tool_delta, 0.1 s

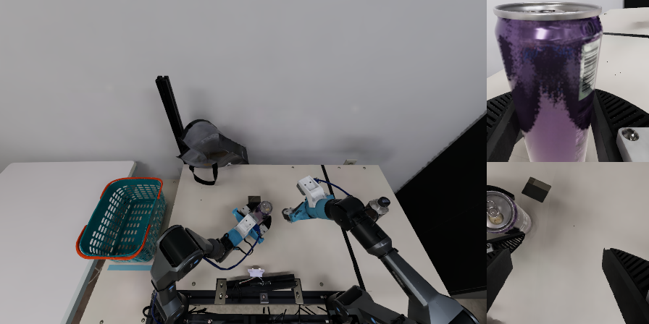R 198 655 339, -24 84 49, 90 0 44, 85. L 84 784 378, 69 19 70, 67 21 -71, 56. Camera 1014, 0 77 64, 100 0 0

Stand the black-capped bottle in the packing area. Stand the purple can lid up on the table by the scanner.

R500500500500500500501 L500500500500500500536
